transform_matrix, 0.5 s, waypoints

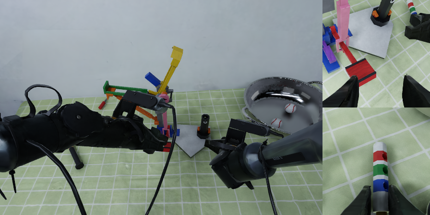R 366 -170 27, 69 -31 -65, -41 -91 0, 13. L 303 49 161, 41 -56 -72, -60 -76 24, 38. Camera 13 14 547, 71 4 -70, 0 -100 -7
right matrix: 0.598 -0.406 0.691 0.366 -0.266 -0.914 -0.307 -0.170 0.756 0.000 -0.655 0.027; gripper: 0.013
left matrix: 0.683 -0.603 0.412 0.303 -0.334 -0.759 -0.559 0.049 0.650 0.244 -0.720 0.161; gripper: 0.038

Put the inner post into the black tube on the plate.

right matrix: 0.641 -0.278 0.715 0.326 -0.309 -0.947 -0.091 -0.169 0.702 -0.163 -0.693 0.090; gripper: 0.000
left matrix: 0.871 -0.358 0.335 0.288 -0.099 -0.798 -0.594 0.067 0.480 0.485 -0.731 0.157
